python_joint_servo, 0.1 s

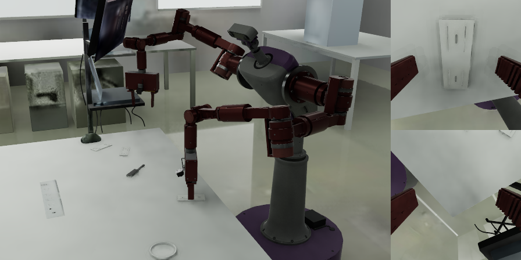R joints 76 30 -31 -95 107 90 -17, 545 -507 191, 1 1 -100, 73 -69 0, 92. L joints -47 70 16 -93 -95 76 -46, 626 166 37, 1 0 -100, -43 -90 0, 92. Base. Camera 1338 1547 848, -44 -83 -34, -88 47 0
right.servo_j([1.328, 0.516, -0.533, -1.650, 1.868, 1.563, -0.299])
right.gripper.move(0.092)
left.servo_j([-0.813, 1.225, 0.272, -1.621, -1.663, 1.333, -0.808])
left.gripper.move(0.092)
base.move(0.000, 0.000, 0.000)

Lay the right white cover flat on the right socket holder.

left.servo_j([-0.881, 1.158, 0.240, -1.609, -1.737, 1.408, -0.808])
base.move(0.000, 0.000, -0.003)
